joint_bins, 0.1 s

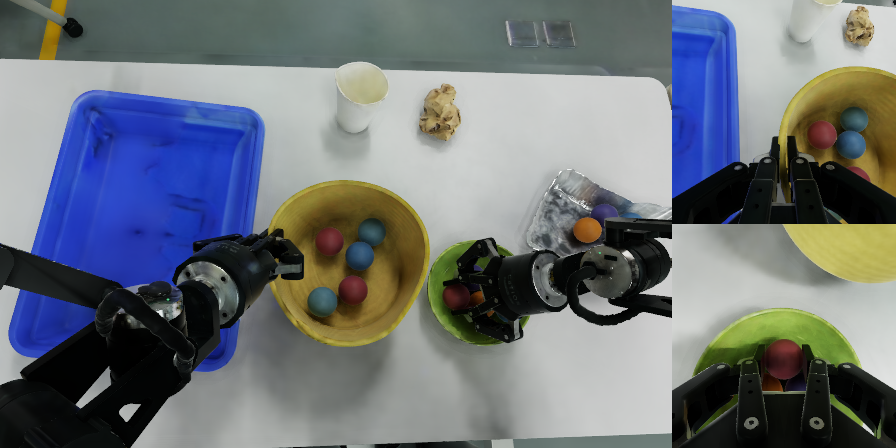R joints 52 -5 -14 62 28 -15 -21, 269 -33 30, 3 39 -92, 96 25 13, 39. L joints -5 39 -48 -104 -80 24 -21, 321 229 142, 54 -31 -78, -17 -95 26, 9. Camera 158 198 714, 30 -8 -95, -1 -100 8

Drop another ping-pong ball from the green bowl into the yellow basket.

134 117 130 146 130 121 128 102 128 128 128 128 128 128 128 0
